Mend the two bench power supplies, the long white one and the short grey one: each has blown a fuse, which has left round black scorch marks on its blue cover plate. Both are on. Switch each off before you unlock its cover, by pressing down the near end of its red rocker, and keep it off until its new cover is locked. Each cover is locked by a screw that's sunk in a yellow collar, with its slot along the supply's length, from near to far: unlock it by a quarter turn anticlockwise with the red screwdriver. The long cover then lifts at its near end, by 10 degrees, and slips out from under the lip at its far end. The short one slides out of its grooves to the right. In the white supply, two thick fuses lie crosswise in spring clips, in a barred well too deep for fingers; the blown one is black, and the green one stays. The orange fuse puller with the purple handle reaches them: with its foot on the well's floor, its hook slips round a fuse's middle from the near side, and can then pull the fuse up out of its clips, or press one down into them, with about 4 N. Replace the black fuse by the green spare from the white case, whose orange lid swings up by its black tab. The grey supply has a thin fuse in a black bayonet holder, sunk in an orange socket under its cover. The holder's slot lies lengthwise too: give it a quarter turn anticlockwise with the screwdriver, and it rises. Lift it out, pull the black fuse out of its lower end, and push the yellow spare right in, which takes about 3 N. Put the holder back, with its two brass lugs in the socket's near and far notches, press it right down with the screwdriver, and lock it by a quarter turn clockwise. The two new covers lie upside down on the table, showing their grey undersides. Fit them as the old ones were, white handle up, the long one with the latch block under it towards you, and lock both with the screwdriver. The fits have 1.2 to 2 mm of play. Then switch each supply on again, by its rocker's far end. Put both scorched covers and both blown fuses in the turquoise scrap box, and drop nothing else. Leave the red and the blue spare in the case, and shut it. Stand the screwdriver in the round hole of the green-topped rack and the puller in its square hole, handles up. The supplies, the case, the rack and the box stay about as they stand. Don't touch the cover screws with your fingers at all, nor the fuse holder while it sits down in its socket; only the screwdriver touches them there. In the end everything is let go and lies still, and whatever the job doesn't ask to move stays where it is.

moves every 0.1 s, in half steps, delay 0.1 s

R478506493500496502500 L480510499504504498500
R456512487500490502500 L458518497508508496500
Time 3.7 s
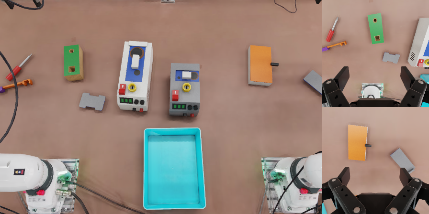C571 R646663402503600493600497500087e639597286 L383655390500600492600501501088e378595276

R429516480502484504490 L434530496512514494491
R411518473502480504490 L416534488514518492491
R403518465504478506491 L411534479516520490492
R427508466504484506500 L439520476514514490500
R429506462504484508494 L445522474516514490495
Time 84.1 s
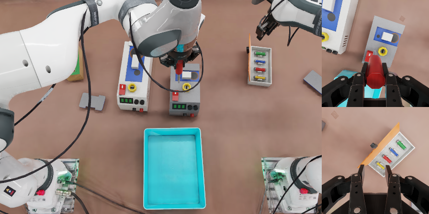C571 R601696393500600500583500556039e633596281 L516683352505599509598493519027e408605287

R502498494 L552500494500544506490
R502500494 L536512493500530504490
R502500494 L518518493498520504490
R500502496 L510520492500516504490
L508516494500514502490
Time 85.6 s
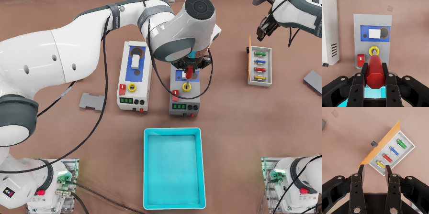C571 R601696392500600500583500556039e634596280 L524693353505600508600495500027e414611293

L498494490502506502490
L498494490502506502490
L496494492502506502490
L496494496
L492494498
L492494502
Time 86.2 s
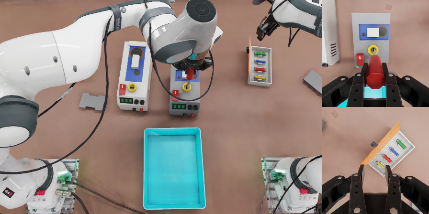C571 R601696392500600500583500556039e634596280 L525693351505600508600495497027e414611293

L492492502
L492494500
L494496498
L494500496
L496502494
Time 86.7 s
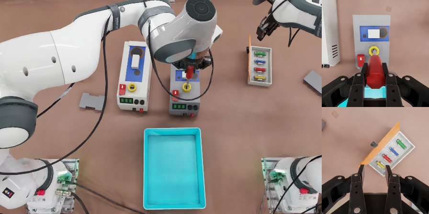C571 R601696392500600500583500556039e634596280 L524692352505599509600495497027e414610292

L496502496
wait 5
L502502498
L502504500
L504506500
L504510500
L504514500
L504516500
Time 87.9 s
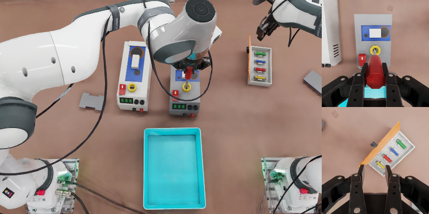C571 R601696392500600500583500556039e634596280 L523693352504600509600496497027e414610292

L506518500
L506518500
L508518502
L510516502
L510514502
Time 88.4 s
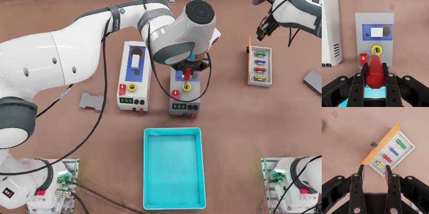C571 R601696392500600500583500556039e634596280 L523694351503600508600497497027e414610292

L510514502
L510512502
L510512500
L510512502
L508512500
L508510500
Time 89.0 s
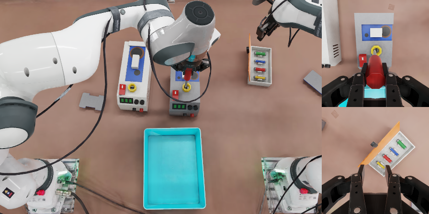C571 R601696392500600500583500556039e634596281 L523695352504600509600497497027e414610292

L506504502
L506500502
L506500502
L506498502
L506498502
L506498502
L506498502
L504498502
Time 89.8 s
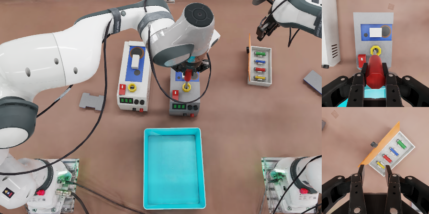C571 R601696392500600500583500556039e634596281 L523696351504600509600496497027e414610292

L504498502
hold
hold
hold
hold
